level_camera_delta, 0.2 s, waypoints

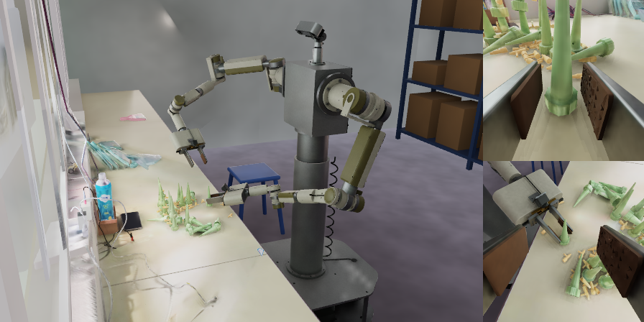R -195 708 1925, 44 64 -63, -82 -1 -58, 62. L -138 856 1847, -95 27 19, 20 1 98, 32. Camera 888, 0 34 94, 100 0 0

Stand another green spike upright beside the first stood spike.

R498501502500500500501 L517485494501500500499
